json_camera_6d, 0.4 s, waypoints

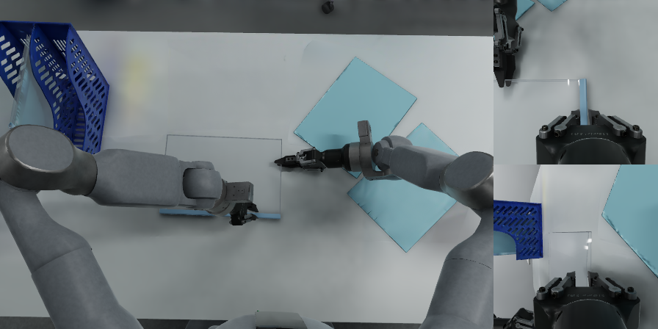R 87 -6 1292, -92 7 39, 39 29 87, 20. L 24 127 1247, 43 28 86, -5 96 -29, 15. Camera 1249, 0 -30 -96
{"right": {"position": [0.087, -0.006, 1.292], "rotation": [0.057, -0.954, 0.293, 0.392, 0.291, 0.873], "gripper": 0.020}, "left": {"position": [0.024, 0.127, 1.247], "rotation": [0.903, -0.084, -0.420, -0.047, 0.956, -0.290], "gripper": 0.015}}

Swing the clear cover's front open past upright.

{"right": {"position": [0.088, -0.004, 1.297], "rotation": [0.057, -0.955, 0.292, 0.390, 0.291, 0.874], "gripper": 0.004}, "left": {"position": [0.024, 0.127, 1.247], "rotation": [0.903, -0.084, -0.421, -0.046, 0.956, -0.290], "gripper": 0.000}}
